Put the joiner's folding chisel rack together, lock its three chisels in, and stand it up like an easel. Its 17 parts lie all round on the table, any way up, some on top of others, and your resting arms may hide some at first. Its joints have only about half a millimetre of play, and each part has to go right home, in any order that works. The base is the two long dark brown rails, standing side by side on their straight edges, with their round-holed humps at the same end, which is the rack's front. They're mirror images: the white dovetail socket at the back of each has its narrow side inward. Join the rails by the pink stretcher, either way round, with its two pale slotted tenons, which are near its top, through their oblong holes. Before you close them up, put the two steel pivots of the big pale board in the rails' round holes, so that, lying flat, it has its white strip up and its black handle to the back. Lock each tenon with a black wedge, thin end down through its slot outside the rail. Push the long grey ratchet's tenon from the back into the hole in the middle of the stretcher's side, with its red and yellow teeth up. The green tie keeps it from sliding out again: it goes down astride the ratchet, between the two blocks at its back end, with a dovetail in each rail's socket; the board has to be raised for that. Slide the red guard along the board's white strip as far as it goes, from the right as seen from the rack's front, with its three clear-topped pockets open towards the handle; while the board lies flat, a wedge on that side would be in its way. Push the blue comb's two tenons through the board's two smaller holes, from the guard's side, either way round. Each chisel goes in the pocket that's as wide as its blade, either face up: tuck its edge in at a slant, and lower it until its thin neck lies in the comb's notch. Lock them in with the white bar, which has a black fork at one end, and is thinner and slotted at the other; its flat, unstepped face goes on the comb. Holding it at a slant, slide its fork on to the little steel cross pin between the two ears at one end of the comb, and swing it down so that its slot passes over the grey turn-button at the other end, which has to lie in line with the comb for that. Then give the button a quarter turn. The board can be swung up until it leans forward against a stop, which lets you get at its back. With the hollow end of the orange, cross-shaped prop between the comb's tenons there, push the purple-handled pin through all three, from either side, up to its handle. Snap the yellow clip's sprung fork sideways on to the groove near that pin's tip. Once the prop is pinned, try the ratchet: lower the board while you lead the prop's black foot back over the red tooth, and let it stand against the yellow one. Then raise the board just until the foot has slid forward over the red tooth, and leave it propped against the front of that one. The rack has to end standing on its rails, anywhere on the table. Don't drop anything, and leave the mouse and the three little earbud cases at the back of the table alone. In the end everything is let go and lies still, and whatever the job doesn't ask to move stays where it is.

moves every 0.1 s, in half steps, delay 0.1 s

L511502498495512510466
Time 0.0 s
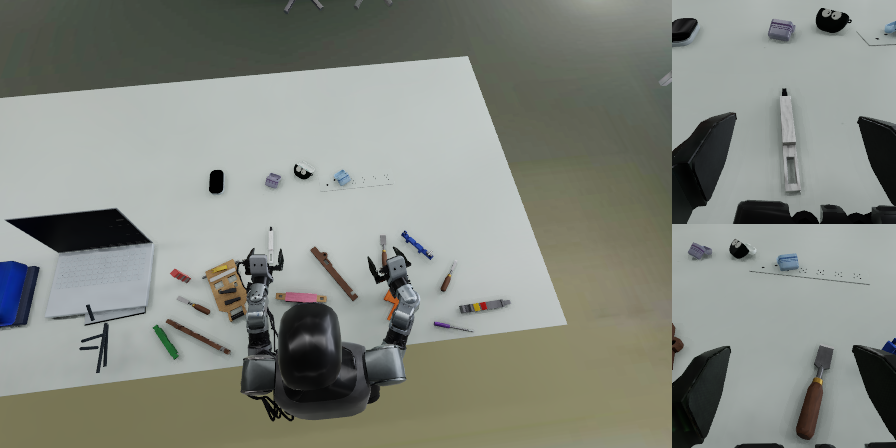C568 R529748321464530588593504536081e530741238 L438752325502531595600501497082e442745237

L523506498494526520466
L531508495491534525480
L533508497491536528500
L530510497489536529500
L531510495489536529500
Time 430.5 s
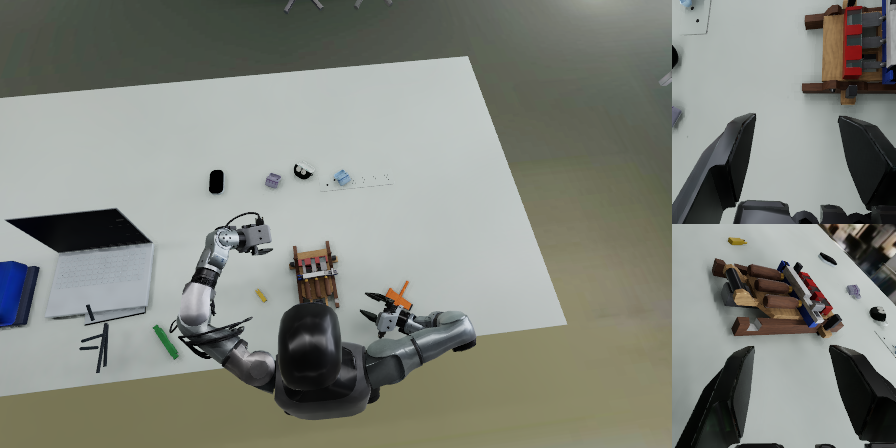C568 R514752282414526544528452583049e565698259 L436733325552577536538517409055e414688261

L283554435465368475500e463514422
L285550397464370482500e470504418
L306540367464378488500e480494420
L331528343464384490500e490484425
L352510326466392493500e498476428
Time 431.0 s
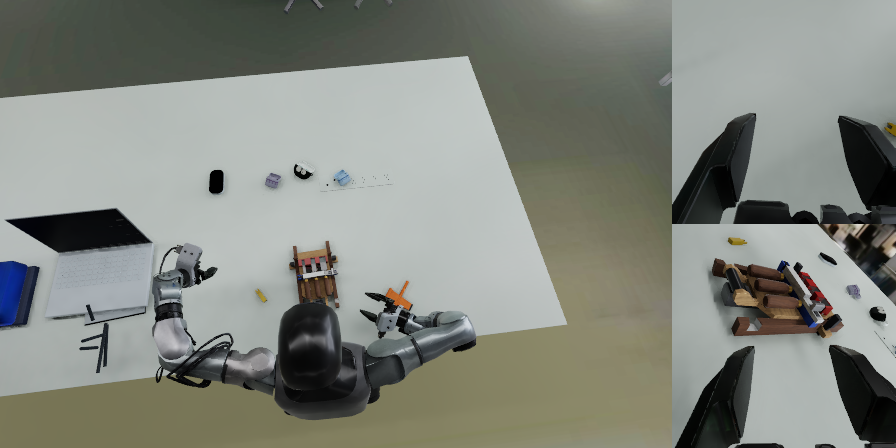C568 R514752282414526544528452583049e565698259 L389744301515586549598492483055e407689244

L385498322466402493500e503472436
L415490325466412496500e509470445
L438482335468422498500e513466455
L461470356473434498500e517464462
L475460386480446499500e518466472
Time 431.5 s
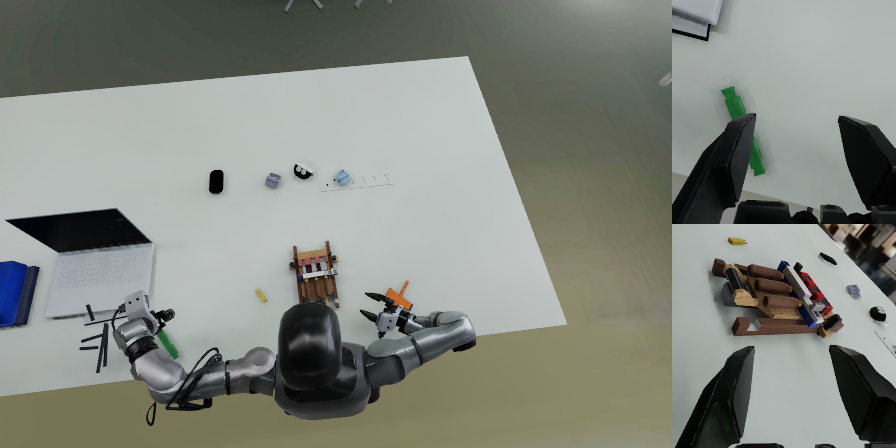C568 R514752282414526544528452583049e565698259 L369741264490595529587495549055e408683231

L487464413484458501500e515472481
L494472432486470502500e512478486
L494482453490480501500e509486492
L497492470493490501500e504494496
L496498481493494501500
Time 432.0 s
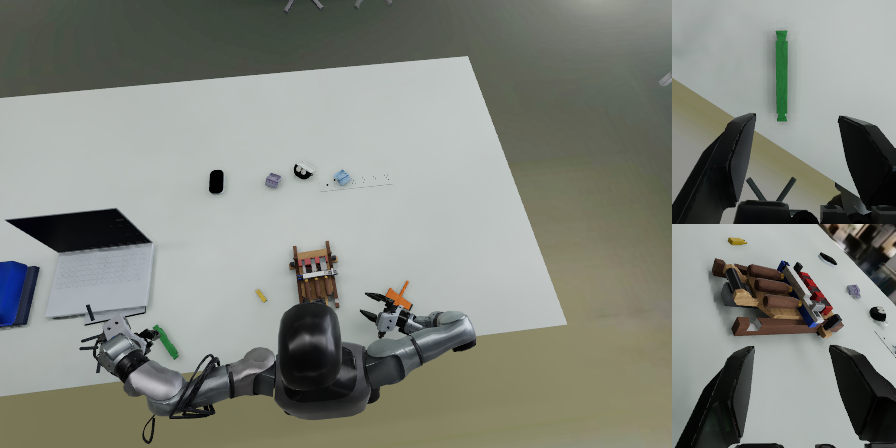C568 R514752282414526544528452583049e565698259 L367735253485597521575498566055e411679227

L496500484493496501500
L496502481493498501500
L495502483493498501500
L495500483494498503500
L495502483491498503500
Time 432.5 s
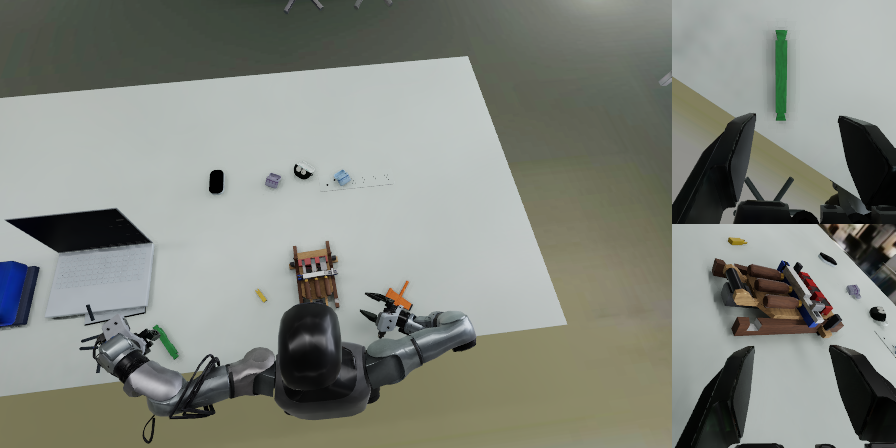C568 R514752282414526544528452583049e565698259 L368735253485596522575497566055e411679227

L495502483491498503500
L496502481491498503500
L495502483493498501500
L495502483493498501500
L493500481493498501500
L493502481491498503500
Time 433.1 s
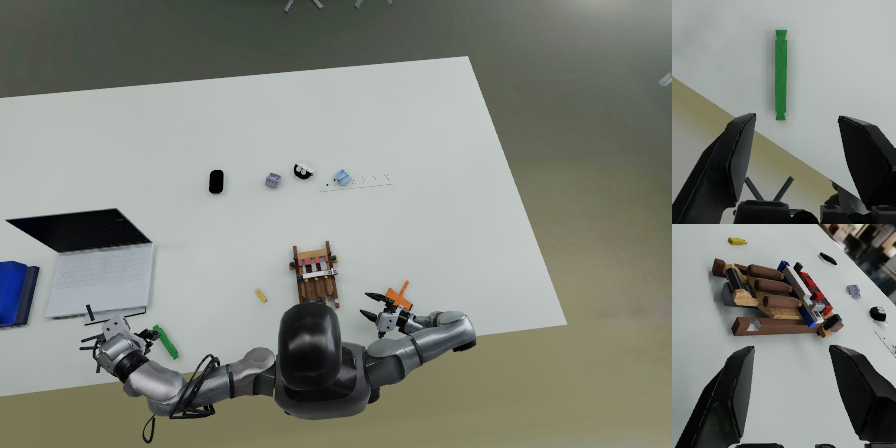C568 R514752282414526544528452583049e565698259 L368734253485596522575496566055e411679227

L493502481491498503500
L495502483491498503500
L495532483493498504500
L495562483493498504500
L498566483494498500500
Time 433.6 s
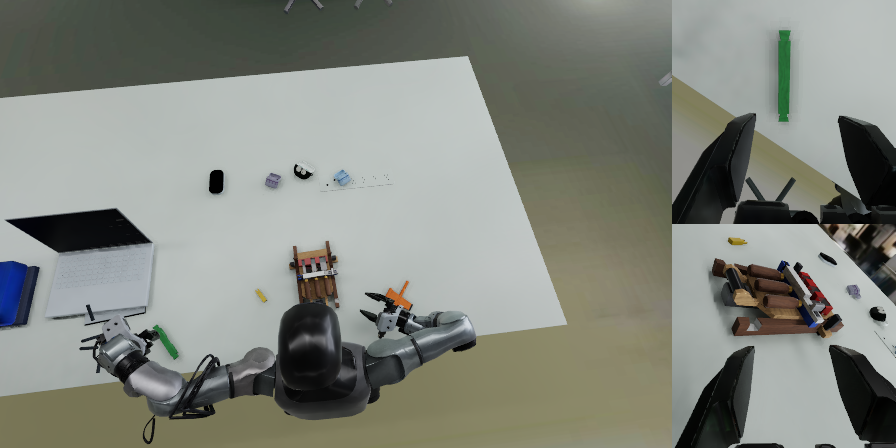C568 R514752282414526544528452583049e565698259 L367738253484596522575497566055e410680228

L496572479492496500500
L496572479493496501500
L496570481493496501500
L495544477493498501500e493520498
L494536476491498503500e494518497
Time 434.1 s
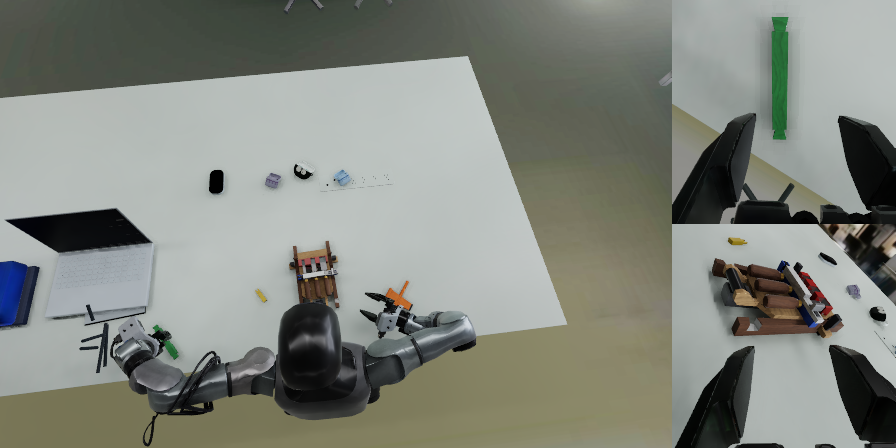C568 R514752282414526544528452583049e565698259 L368752255486596524575495566055e409683229

L491536464487496504500
L492542453481496504500
L494534470490498501500
L495526477493498501500
L494522476491498503500
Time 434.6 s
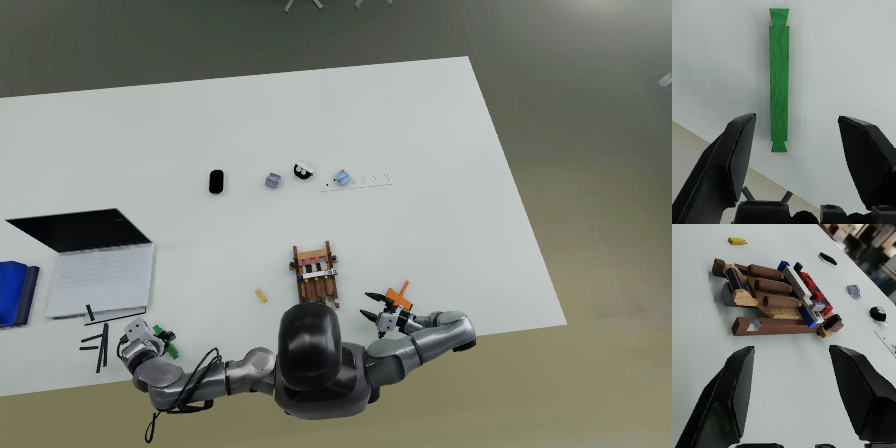C568 R514752282414526544528452583049e565698259 L367757254484596522575497566055e408687230

L497524470490496501500
L497524473490498501500
L497524470490498501500
L495520466487498501500
L497514470490498501500
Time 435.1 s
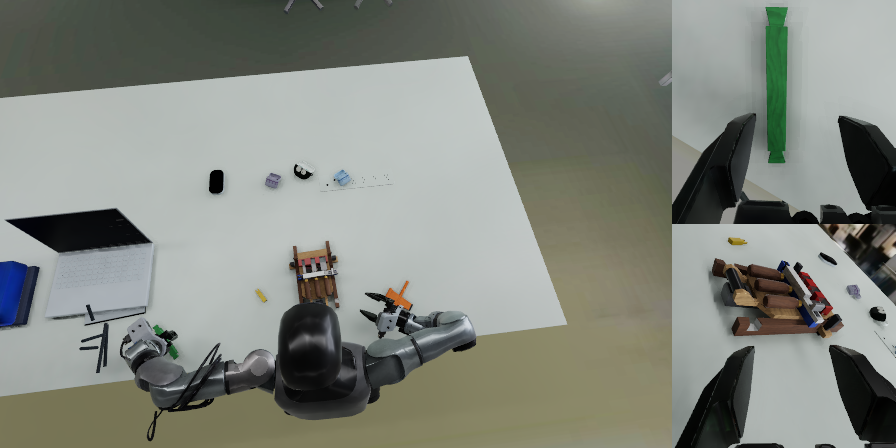C568 R514752282414526544528452583049e565698259 L367761254484596523575496566055e407688230

L497508473489498502500
L496506479491500503500
L499506482492500500500
L499504482492500500500
L499504482493500501500
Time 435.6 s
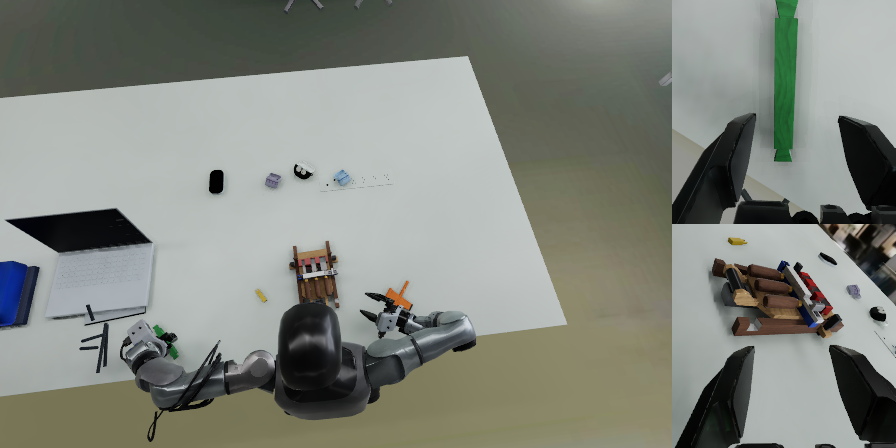C568 R514752282414526544528452583049e565698259 L367761252483596521574498567055e407689230

L499504482493500501500
L499504484493500501500
L496504484493500501500
L496504484493500501500
L498504483493500501500
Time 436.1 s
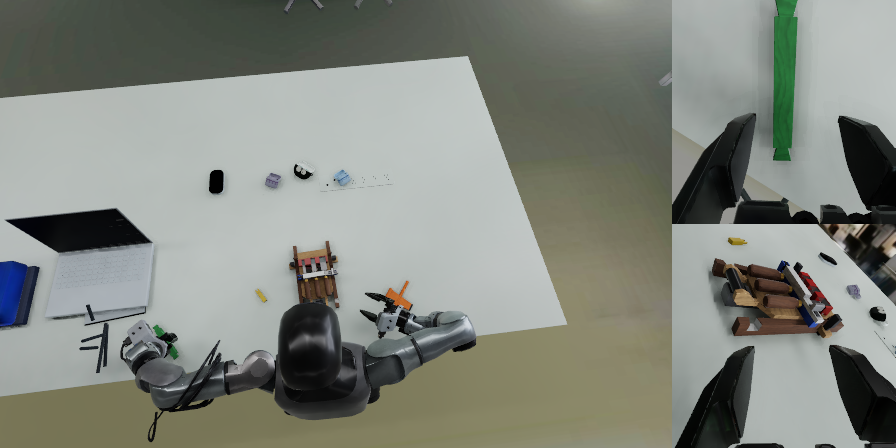C568 R514752282414526544528452583049e565698259 L367761252483596521574498567055e407689230

L498504483493500501500
L499504484493502501500
L499504484493502501500
R480504499492496488475 L499504484493502501500
R462510497482492475475 L498504483493500501500
R449512498475492468486 L498504483493500501500
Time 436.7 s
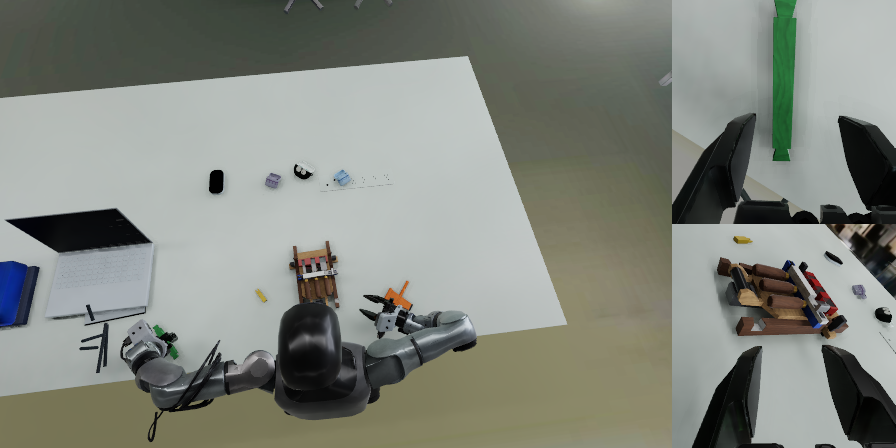C568 R512752282414530541523452585032e565697259 L367761253484596522574497567055e407689230

R448516494474492467500 L498504483493500501500
R446518493471490467500 L498504483493500501500
R446518493473490465500 L498504483493500501500
R449516493473490465500 L498504486493500501500
R448514491473488465500 L498504489
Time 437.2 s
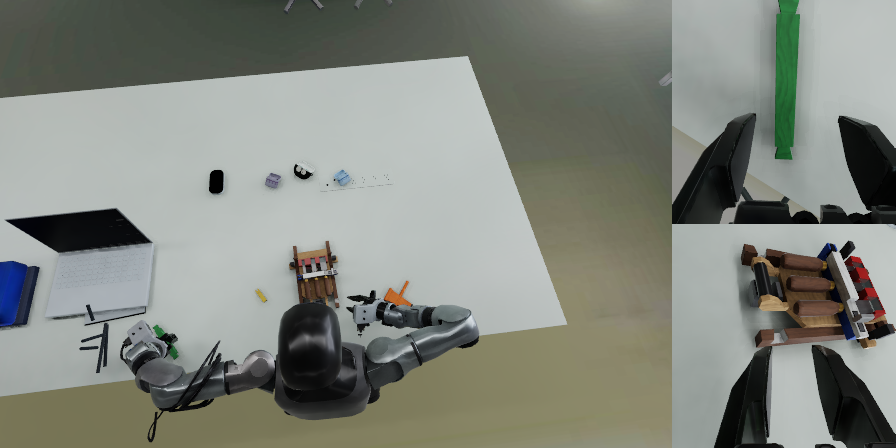C568 R500755282424560525504466594025e562691263 L367761252484597520574498568055e407689230

R449514493473488465500 L497502491
R449512493474490464500 L497500494
R468508495484494477500 L499500496
R476506498485496478500 L499500496
R474504502486496480500
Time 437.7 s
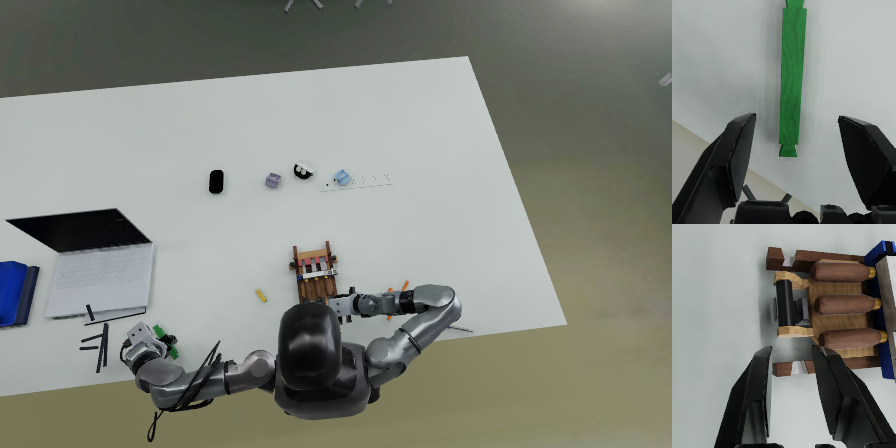C568 R492758280437577510492481598025e556691273 L367762251483597519574499568055e407689230

R465500503486492480500
R481500507492498486500
R483498505495498489500
R481496507496498490500
R476494506496494493500
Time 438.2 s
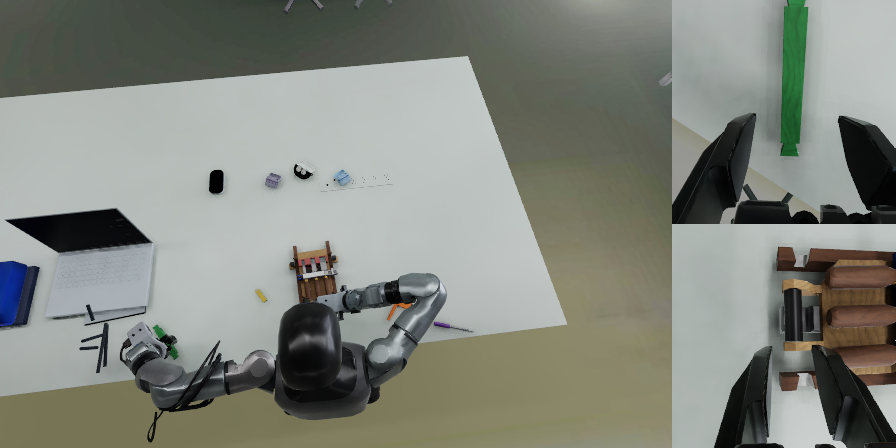C568 R487759280448585500487492599025e547692281 L367762250483597519574500568055e407689230

R477496508496496493500
R477494508496496493500
R476494506495496491500
R481492509497498494500
R486490508
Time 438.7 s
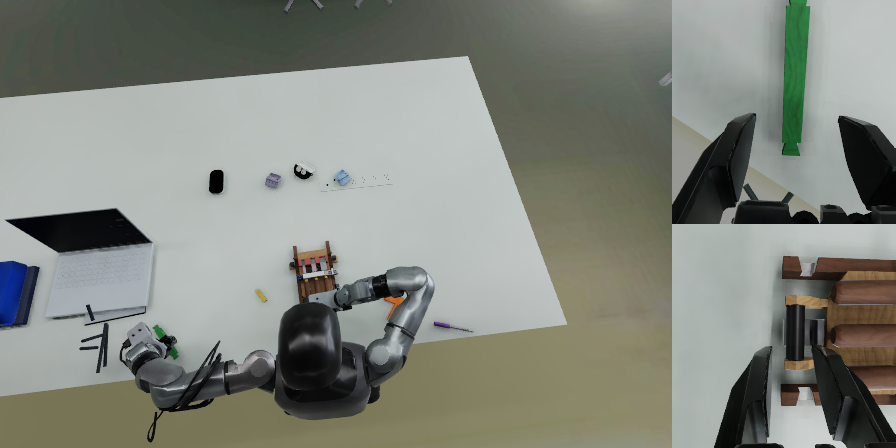C568 R484760279455589493484499599025e542692284 L367762250483597518574500568055e407689230

R490490507
R487488507
R487488507504498504500
R487490507504498504500
R487490507506498503500
R487488507504498504500
R489490505
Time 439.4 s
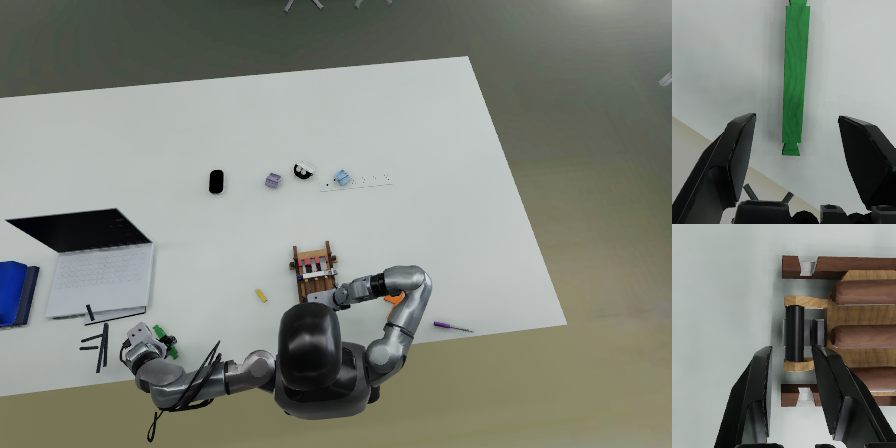C568 R484760279455589493484500599025e541692285 L367762250483597518574500568055e407689230

R489488505
R487488507
R489490505
R487490504
R487490504
R481498504
R476504501
R476504504503500506500
